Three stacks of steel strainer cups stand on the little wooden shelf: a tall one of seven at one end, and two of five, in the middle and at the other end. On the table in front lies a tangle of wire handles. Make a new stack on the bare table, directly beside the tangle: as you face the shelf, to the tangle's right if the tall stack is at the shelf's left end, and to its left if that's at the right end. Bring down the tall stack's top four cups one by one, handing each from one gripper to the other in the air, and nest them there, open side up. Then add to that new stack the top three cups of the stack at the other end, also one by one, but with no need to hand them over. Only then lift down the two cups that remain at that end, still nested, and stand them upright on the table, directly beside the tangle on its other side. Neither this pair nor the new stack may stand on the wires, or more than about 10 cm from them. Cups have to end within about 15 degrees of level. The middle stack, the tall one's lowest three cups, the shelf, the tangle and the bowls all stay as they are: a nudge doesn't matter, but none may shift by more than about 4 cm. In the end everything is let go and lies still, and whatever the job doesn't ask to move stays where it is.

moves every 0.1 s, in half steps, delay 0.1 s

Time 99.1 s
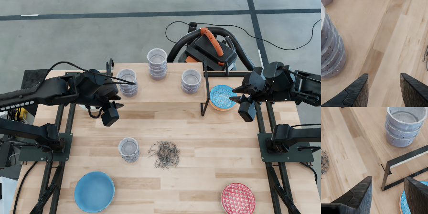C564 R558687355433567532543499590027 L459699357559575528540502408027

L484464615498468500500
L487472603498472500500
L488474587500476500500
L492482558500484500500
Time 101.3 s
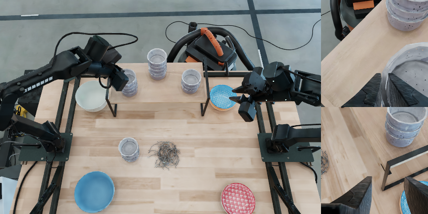C564 R558687355433567532543499590027 L458698388550576542564501423006

L500500500500500500494
L500500500500500500494
L500480500
L500464500
L503452492500504500494
L503454484500506500494
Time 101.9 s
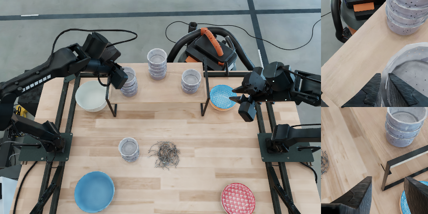C564 R558687355433567532543499590027 L458693388550576542564501423006

L506482450500514500494
L510508418500524500494
L514528393500532502494
L516530383500536500495
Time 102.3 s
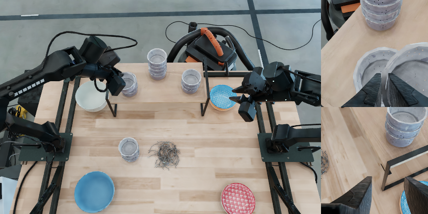C564 R558687355433567532543499590027 L460691376555576536554501416006

L516544383500538500495
L516554389500538500495
L515566397500540500495
L515572403500540500495
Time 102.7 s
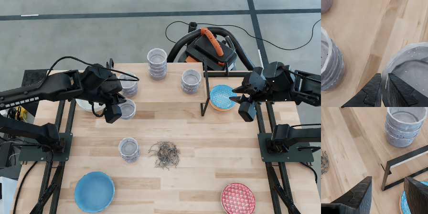C564 R558687355433567532543499590027 L463700353562576520530501405006

L514570421502536500495
L513562435500530500495
L509544459500520500495
L506530472500514500495
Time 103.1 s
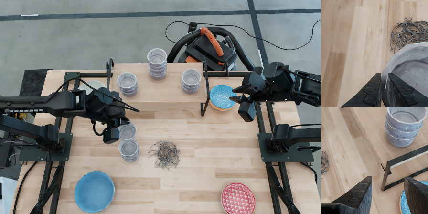C564 R558687355433567532543499590027 L466713338565576506507501400006

L503514488500506500495
L502504496
hold
hold
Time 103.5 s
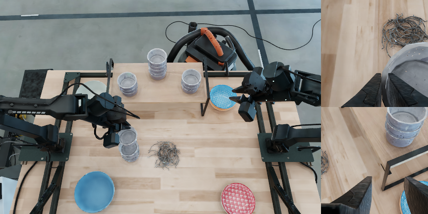C564 R558687355433567532543499590027 L466715335565576503503501400006

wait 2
L499502486
L498506472
L499514464
L500520466
L499524480
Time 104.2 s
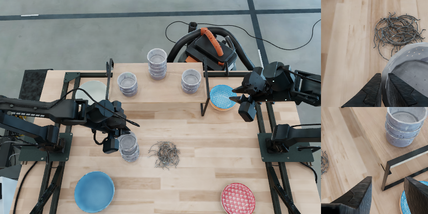C564 R558687355433567532543499590027 L466717330565576502502501400006

L498528494
L500528502
L500526500
L500514500
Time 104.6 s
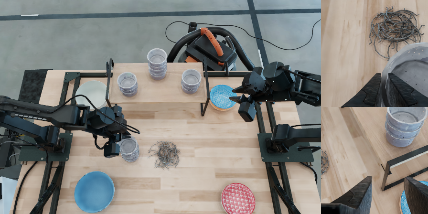C564 R558687355433567532543499590027 L466722328565576503503501400006

L500506500
hold
hold
L498500500500500500523
L498500500500500500523
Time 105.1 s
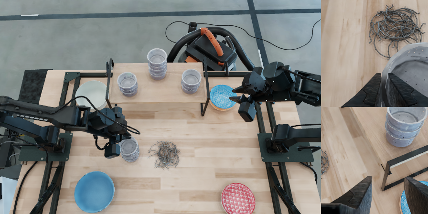C564 R558687355433567532543499590027 L466723328565576503503501400007

L500500500500500500518
hold
hold
hold
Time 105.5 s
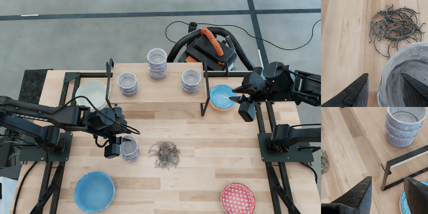C564 R558687355433567532543499590027 L466723328565576503503501400027

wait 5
L496480500
L492460501
L488448527500490500500
L486450553500482500500
L482452589500470500500
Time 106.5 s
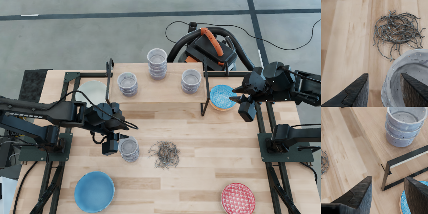C564 R558687355433567532543499590027 L464716332565576505507501400027

L480454613500462498500
L477454623500460500500
L477452623500460500500
L477454623500458500500
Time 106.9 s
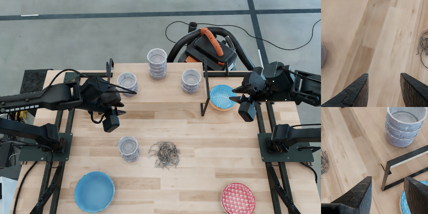C564 R558687355433567532543499590027 L460707354562576522532501405027

L477454625500458500500
L480460611500462500500
L481464597500468500500
L487476565500478500500
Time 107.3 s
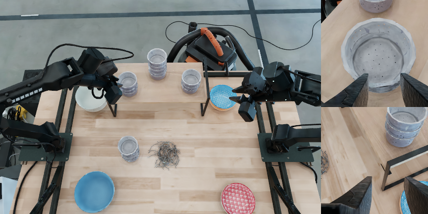C564 R558687355433567532543499590027 L456697379553576539558501418027

L493484546500484500500
L499492520500494500500
L498498506
hold
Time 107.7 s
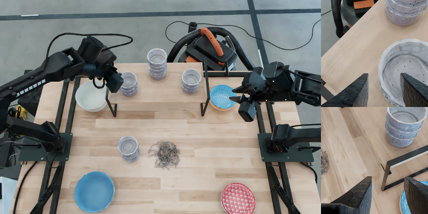C564 R558687355433567532543499590027 L455695385550576542564501423027

hold
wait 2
L511516509
L521534522
L521542520
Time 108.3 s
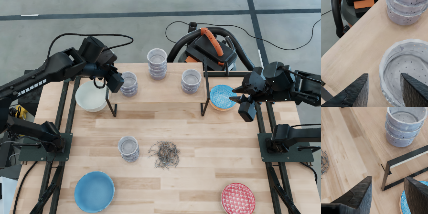C564 R558687355433567532543499590027 L456697386550576542563502423027

L515540513
L508522507
L502510502
hold
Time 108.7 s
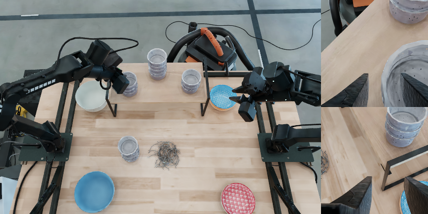C564 R558687355433567532543499590027 L458703388550576542563502423027

hold
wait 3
L502500500500498500473
L502500500500498500473
L500500500500500500484
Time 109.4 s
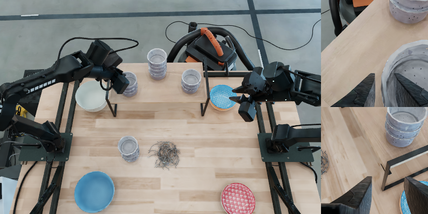C564 R558687355433567532543499590027 L458703388550576542563501423011

L498500500500500500494
L500500500500500500495
L500500500500500500495
L500482500
L500466500
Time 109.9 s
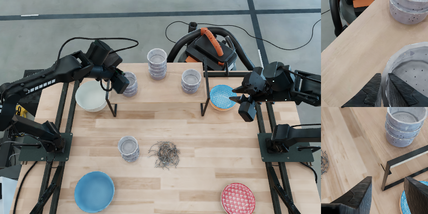C564 R558687355433567532543499590027 L458703388550576542564501423006

L500454494
L503450488500504500495
L507478458500516500495
L511504433500524500495
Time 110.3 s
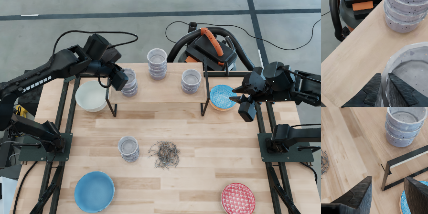C564 R558687355433567532543499590027 L459695386551576541562501422006

L515528405500534500495
L515530395500538500495
L516534387500540500495
L516534387500540500495
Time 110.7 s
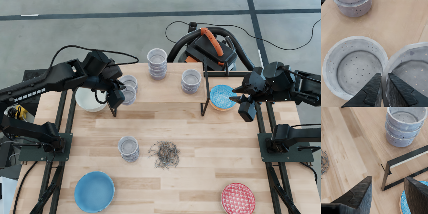C564 R558687355433567532543499590027 L462701365559576526539501408006

L516532389500540500495
L516532391500540500495
L513528405500534498495
L510524418500530498495
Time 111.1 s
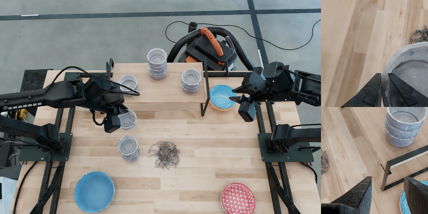C564 R558687355433567532543499590027 L465706346564576512516501401006

L508516446500520500495
L507510464500514500495
L501504484
L500502494
